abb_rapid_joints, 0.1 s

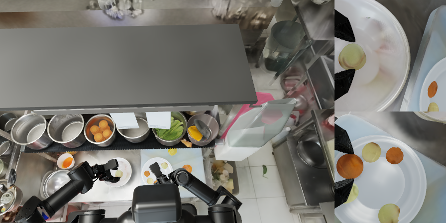R joints -13 -23 50 -114 -98 64 -76, 231 13 46, 17 22 -96, 49 -86 -11, 47. L joints -5 69 -41 -114 19 35 -33, 308 265 13, 13 -38 -92, -94 -34 1, 51. Camera 41 -37 1411, 45 -2 -90, -3 -100 0
T_ROB_R: MoveAbsJ [-12.9,-23.2,49.6,-114.0,-98.2,63.7,-75.6], vmax, fine, tool0;
T_ROB_R: g_MoveTo 46.9;
T_ROB_L: MoveAbsJ [-5.3,69.0,-40.6,-114.3,18.6,35.4,-33.3], vmax, fine, tool0;
T_ROB_L: g_MoveTo 51.3;

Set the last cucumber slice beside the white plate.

T_ROB_R: MoveAbsJ [-12.9,-23.2,49.6,-113.9,-98.1,63.7,-75.4], vmax, fine, tool0;
T_ROB_R: g_MoveTo 60.3;
T_ROB_L: MoveAbsJ [-5.3,68.9,-40.6,-114.2,18.7,35.0,-33.3], vmax, fine, tool0;
T_ROB_L: g_MoveTo 46.2;
